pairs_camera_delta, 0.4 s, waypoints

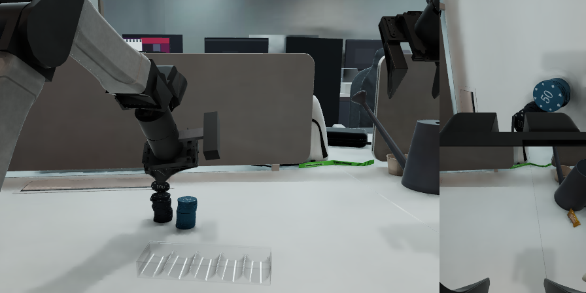R 319 -90 702, -6 49 87, 100 -1 7, 74. L -121 63 860, 19 62 76, 0 77 -63, 4. Camera 328, 0 -98 -20

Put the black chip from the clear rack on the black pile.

R: rotation rx=-0.1 ry=+0.0 rz=+0.0 | L: position x=+0 y=-5 z=-8 rotation rx=+0.1 ry=+0.0 rz=+0.0 grip=+5
